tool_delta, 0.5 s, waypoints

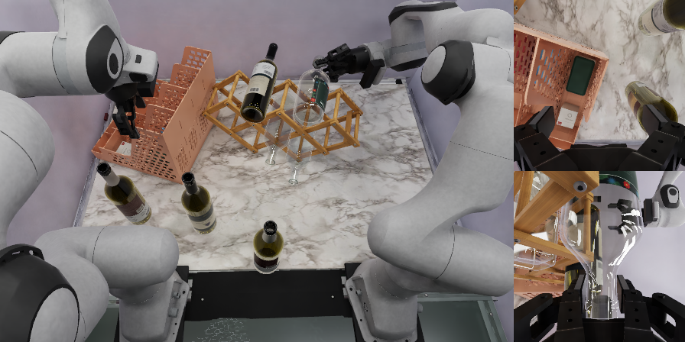R 187 690 746, -94 -6 -34, 6 -100 0, 30. L -280 620 493, 0 100 1, 2 1 -100, 85. Camera 935, 1 87 50, 100 -1 0

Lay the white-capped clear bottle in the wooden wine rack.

R499490500503501497471
